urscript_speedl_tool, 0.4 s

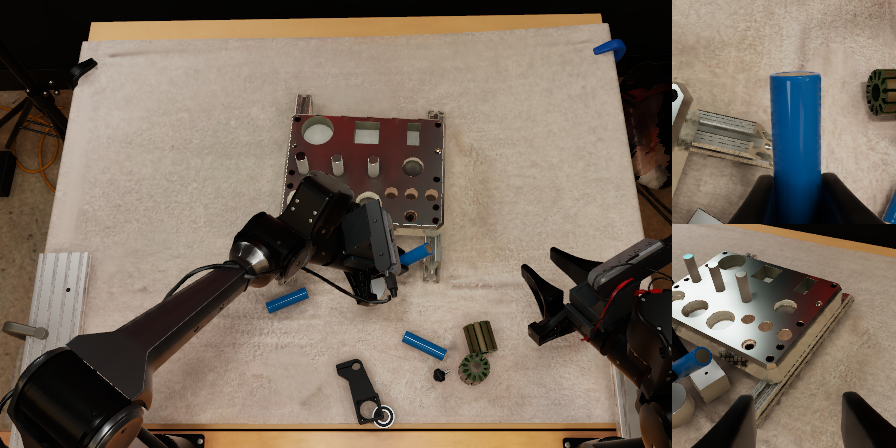R 205 779 243, -48 42 77, 86 5 50, 36. L 33 885 287, 72 69 2, 14 -12 -98, 18. Camera 992, -5 93 36, 100 6 0

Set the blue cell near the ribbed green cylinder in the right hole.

speedl(in_tool([0.023, -0.067, 0.084, 0.61, -0.06, -0.34]), a=5) # right
rq_move(163) # right
speedl(in_tool([-0.038, -0.031, -0.094, -0.22, 0.28, 0.43]), a=5) # left
rq_move(255) # left
